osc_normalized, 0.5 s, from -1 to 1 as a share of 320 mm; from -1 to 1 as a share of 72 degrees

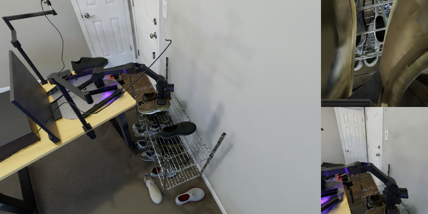R 386 -300 -194, 1 9 -100, -53 -84 -8, 7. Camera -214 -1031 818, 42 50 -76, 77 -64 0

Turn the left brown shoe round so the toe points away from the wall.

[0.000, 0.000, -0.031, 0.000, 0.000, 0.000, 1.00]
